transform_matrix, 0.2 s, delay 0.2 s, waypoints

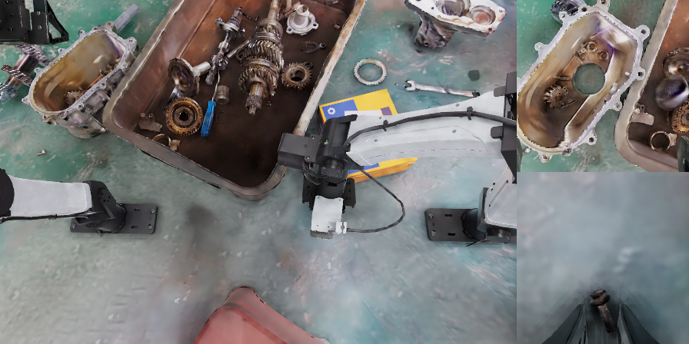R 21 -82 14, -37 1 -93, 9 100 -2, 22. L 270 441 295, 43 -1 -90, -1 -100 0, 98. Camera -114 6 705, 31 8 -95, 3 -100 -8
right matrix: -0.927 0.085 -0.365 0.021 0.086 0.996 0.014 -0.082 0.365 -0.018 -0.931 0.014; gripper: 0.022
left matrix: 0.902 -0.013 0.432 0.270 -0.011 -1.000 -0.008 0.441 0.432 0.002 -0.902 0.295; gripper: 0.098

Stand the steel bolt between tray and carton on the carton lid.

right matrix: -0.929 0.078 -0.361 0.022 0.079 0.997 0.012 -0.084 0.360 -0.017 -0.933 0.011; gripper: 0.000
left matrix: 0.901 -0.013 0.433 0.270 -0.010 -1.000 -0.008 0.441 0.433 0.002 -0.901 0.295
